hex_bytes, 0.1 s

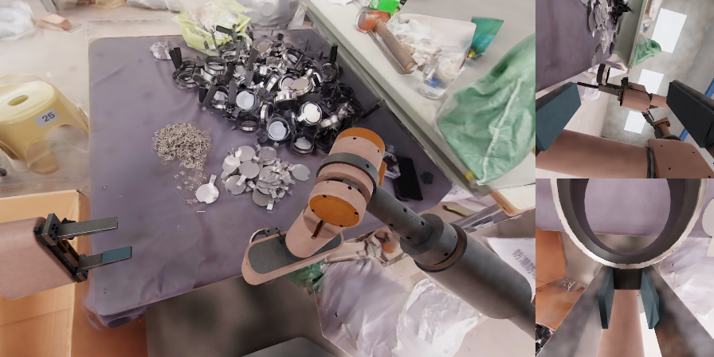R 76 486 108, -5 100 2, 93 4 36, 19. L -196 418 131, 95 7 31, -1 -97 25, 76. Camera 575, 11 83 54, 99 -13 0

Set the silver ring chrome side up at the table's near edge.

7F48008AA7EA7EF80FFFF80080080080080080006A
